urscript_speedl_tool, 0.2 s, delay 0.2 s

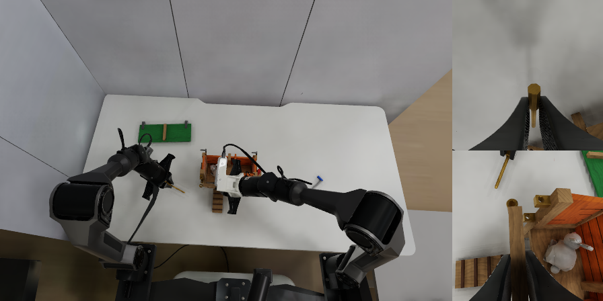R -16 843 258, -63 74 23, 9 -23 97, 11. L -194 906 287, 28 96 -5, 45 -8 89, 8. Camera 968, 1 91 42, 100 -1 0

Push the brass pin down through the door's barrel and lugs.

speedl(in_tool([0.000, 0.000, 0.000, 0.00, 0.00, 0.00]), a=5) # right
rq_move(255) # right
speedl(in_tool([-0.006, -0.034, -0.044, -0.24, 0.43, 0.44]), a=5) # left
rq_move(254) # left
